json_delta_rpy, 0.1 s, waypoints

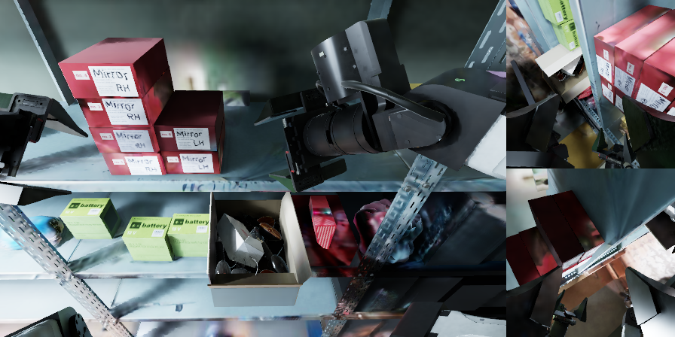R 255 -42 100, 73 35 -58, -52 -28 -81, 86. L 208 270 106, 62 -5 -78, 77 -16 62, 86. Camera -94 -2 338, 78 -2 -63, -2 -100 1

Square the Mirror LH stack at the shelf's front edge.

{"right": {"position": {"x": 0.3, "y": 0.0, "z": -4.6}, "rotation": {"roll": -0.2, "pitch": 0.2, "yaw": 0.2}}, "left": {"position": {"x": 0.1, "y": -0.3, "z": 0.1}, "rotation": {"roll": -0.2, "pitch": 0.5, "yaw": 0.0}, "grip": 1.00}}
